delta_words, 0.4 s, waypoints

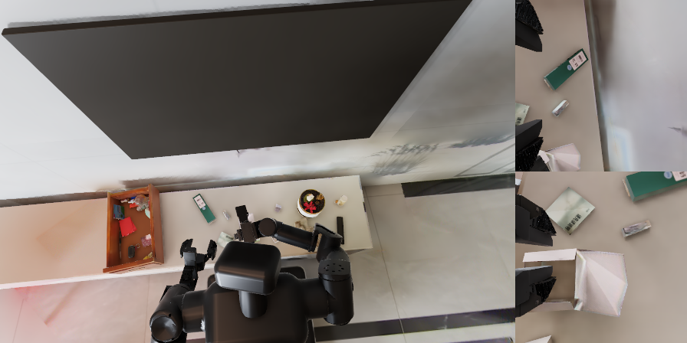R -90 1354 233, -15 98 14, 96 11 27, 26. L -274 1226 194, 4 57 82, 100 2 -6, 82. Camera 1456, -1 92 40, 100 1 0

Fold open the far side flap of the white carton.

R left 15 up 2 near 5 cw 1 open 1
